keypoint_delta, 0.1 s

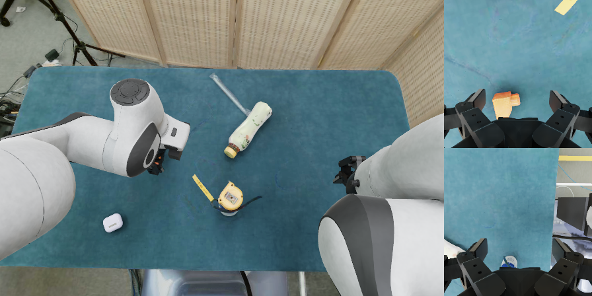R 239 538 95, 2 100 1, -1 1 -100, 85. L -165 739 272, 0 100 -1, -25 -1 -97, 85. Camera 855, 0 93 37, 100 0 0

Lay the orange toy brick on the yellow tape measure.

L465530526512501494490501507
